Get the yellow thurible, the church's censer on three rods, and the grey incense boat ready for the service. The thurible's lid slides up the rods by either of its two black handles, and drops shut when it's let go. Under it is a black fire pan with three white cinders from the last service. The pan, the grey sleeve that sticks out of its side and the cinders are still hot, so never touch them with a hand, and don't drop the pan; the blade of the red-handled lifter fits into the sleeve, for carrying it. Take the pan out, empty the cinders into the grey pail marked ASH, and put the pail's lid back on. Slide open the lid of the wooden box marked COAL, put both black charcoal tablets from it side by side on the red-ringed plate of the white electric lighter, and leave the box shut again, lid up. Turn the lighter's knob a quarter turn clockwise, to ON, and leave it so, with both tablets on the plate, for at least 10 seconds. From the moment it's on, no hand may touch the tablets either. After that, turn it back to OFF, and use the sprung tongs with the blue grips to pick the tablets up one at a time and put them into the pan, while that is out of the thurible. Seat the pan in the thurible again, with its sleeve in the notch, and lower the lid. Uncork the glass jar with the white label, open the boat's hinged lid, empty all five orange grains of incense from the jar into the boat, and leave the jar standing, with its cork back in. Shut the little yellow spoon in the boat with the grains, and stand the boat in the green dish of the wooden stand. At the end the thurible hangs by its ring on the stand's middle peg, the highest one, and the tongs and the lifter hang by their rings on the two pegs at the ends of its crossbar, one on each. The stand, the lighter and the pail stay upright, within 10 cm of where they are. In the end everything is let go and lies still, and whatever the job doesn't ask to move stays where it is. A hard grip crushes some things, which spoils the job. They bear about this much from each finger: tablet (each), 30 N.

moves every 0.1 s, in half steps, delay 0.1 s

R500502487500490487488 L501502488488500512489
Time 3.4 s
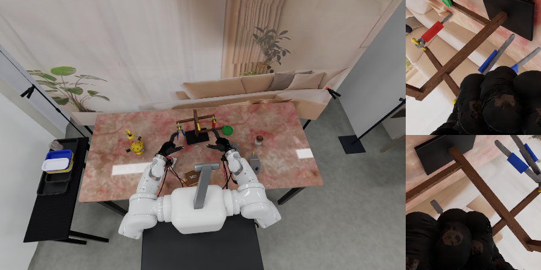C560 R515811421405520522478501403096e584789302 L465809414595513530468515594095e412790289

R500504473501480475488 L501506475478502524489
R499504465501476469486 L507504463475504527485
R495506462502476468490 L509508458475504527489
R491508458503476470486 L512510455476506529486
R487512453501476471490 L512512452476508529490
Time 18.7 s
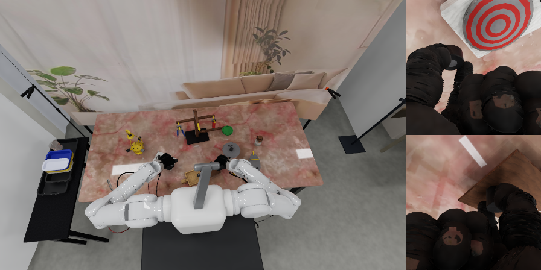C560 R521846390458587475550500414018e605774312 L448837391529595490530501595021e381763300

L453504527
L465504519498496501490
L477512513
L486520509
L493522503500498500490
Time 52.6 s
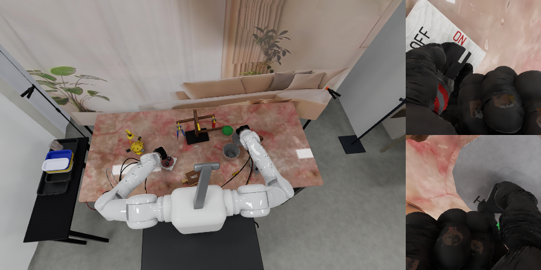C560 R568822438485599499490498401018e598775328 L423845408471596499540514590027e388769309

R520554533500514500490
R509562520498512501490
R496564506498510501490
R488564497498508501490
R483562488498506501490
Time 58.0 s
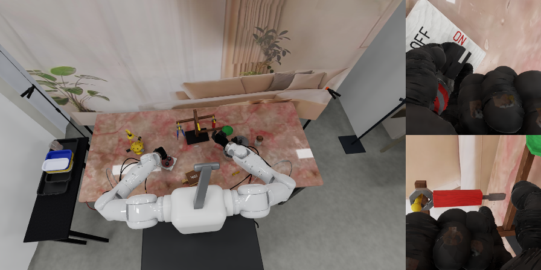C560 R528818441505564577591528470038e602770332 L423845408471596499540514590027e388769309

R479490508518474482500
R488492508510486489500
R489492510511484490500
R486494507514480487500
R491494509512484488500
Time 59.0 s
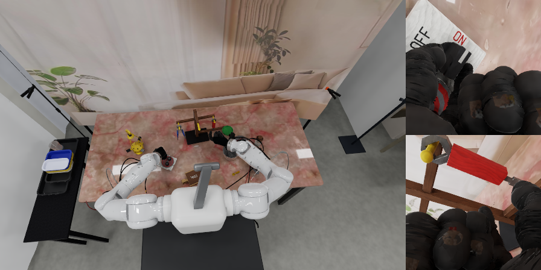C560 R521817443487544589599507511038e599767340 L423845408471596499540514590027e388769309

R502494514510486489500
R503492512
R499496503
R499496503
R499496503
R499496503
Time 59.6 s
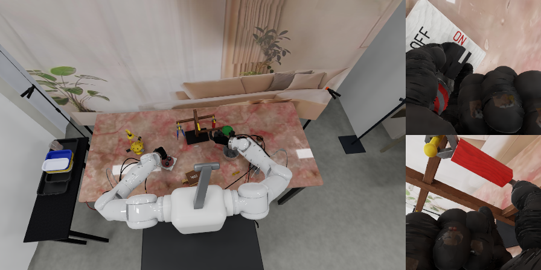C560 R521816445482540590598500520038e598766342 L423845408471596499540514590027e388769309

hold
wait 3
R499500512500498500500
R498500523499496498500
R499498531
R498496528
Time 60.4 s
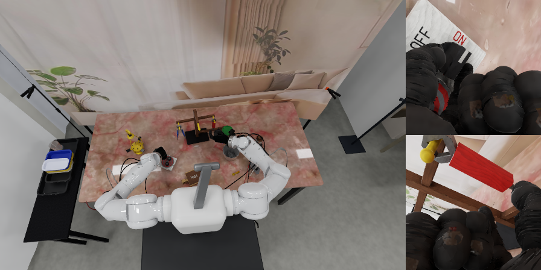C560 R521816447481541589598499521038e596766344 L423845408471596499540514590027e388769309

R496498520
R496498515
R498500514
R498500514
R496500515
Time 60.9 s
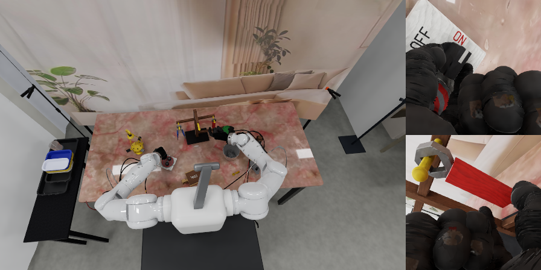C560 R520816452481541589598499521038e593766348 L423845408471596499540514590027e388769309

R498500510500500500461
R500500504500500500461
R500500500500500500489
R499500498500500500488
R499500498500500500488
R502496499
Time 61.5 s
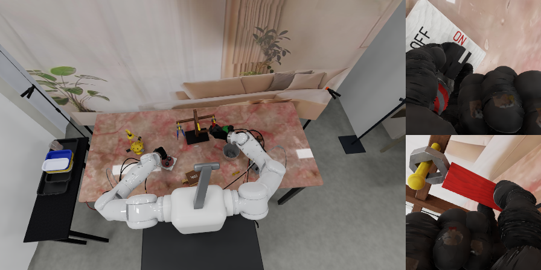C560 R519816454481541589598499521016e591766349 L423845408471596499540514590027e388769309

R502492499
R502494499
R503496501
R504498503
R504498503
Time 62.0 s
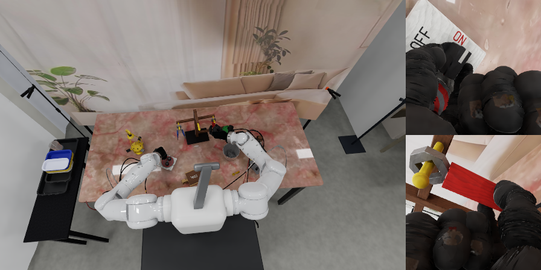C560 R519815453481541589598499522016e592766349 L423845408471596499540514590027e388769309

R503498501
hold
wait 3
R503500496
R505500493
R507502481
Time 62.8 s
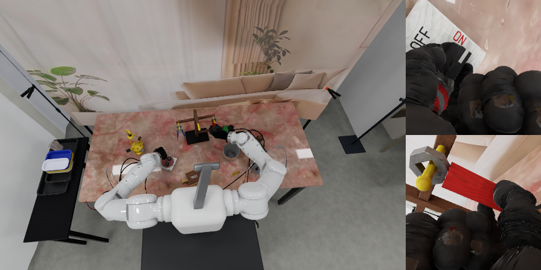C560 R520815453481540589598499521016e593766348 L423845408471596499540514590027e388769309

R508504470
R505504478
R506504480
R505502478
R505504478
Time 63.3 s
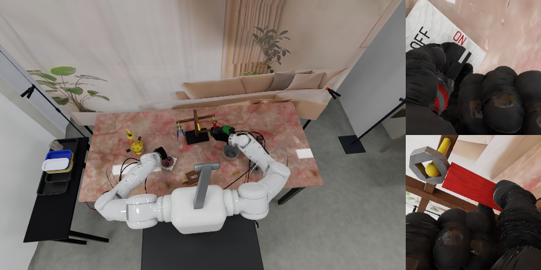C560 R521814449481540589598499521016e596765345 L423845408471596499540514590027e388769309

R504504485
R503504488
R504504485
R503504483
R503504483
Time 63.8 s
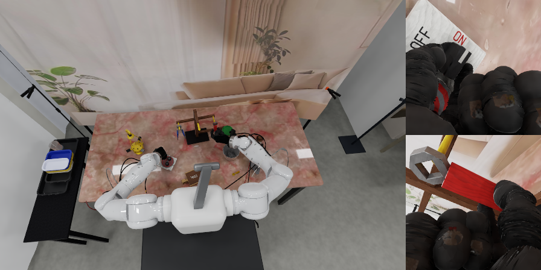C560 R522814445481540589598499521016e599765342 L423845408471596499540514590027e388769309

R502504486
R503504492
R503502496
hold
hold
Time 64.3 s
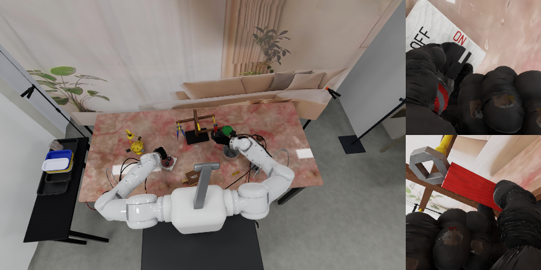C560 R522815443481540589598499521016e600764341 L423845408471596499540514590027e388769309

hold
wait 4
L500500500500500500471
L500500500500500500471
L500500500500500500492
L501500502500500500492
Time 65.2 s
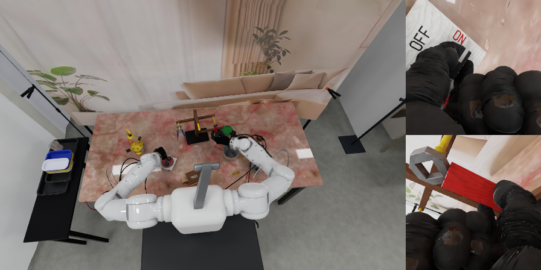C560 R522815443481541589598499521016e601764341 L423845408471596499540514590011e388770309

L501500502500500500492
L501500502500486500492
L501500502500470500492
L500500500500464500492
L500500500500464500492
L500500500500462500492
L501500502500462500492
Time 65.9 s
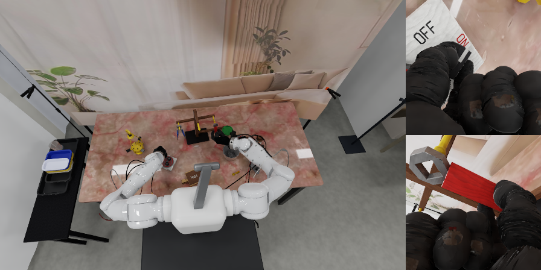C560 R522815443481541589598499521016e601764341 L423845408472596491515514598011e393775310

L501500502499464498492
L501498502499464498492
L501498502500464500492
L502500504500464500492
L502500504502464499492
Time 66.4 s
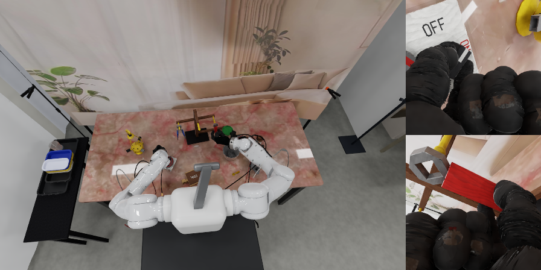C560 R522815443481541589598499521016e601764341 L423845408476595482482514597011e401781313

L502498504502462499492
L502498504500462500492
L502498504500464500492
L503498505500464500492
L503498505499464498492
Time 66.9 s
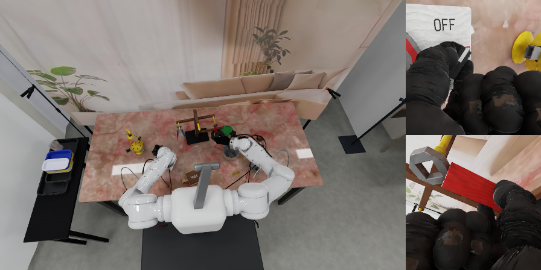C560 R522815443481541589598499521016e601764341 L423845408483595475451514586011e411784319

L503498505501464497492
L502498504502464499492
L502498504500462500492
L502498504500462500492
L503498505500464500492
